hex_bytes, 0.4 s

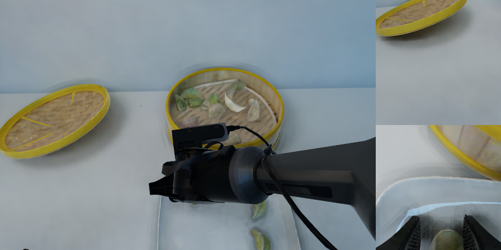R -14 509 331, -6 86 51, 99 -1 13, 33. L -282 400 154, 2 37 93, 99 8 -6, 99. Camera 533, -3 72 69, 100 4 0

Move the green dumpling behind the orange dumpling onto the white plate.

AC29005EF7A28D891F947800800800800800800000
